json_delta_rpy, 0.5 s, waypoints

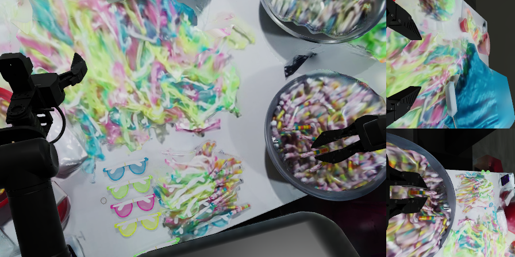R 209 -347 109, 0 60 -80, 100 0 -1, 23. L 596 240 191, 82 -11 -56, -14 -99 -2, 108. Camera 152 4 959, 23 -6 -97, -26 -97 0

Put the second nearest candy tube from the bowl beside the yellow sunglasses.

{"right": {"position": {"x": 1.4, "y": 0.5, "z": -0.3}, "grip": 0.02}}
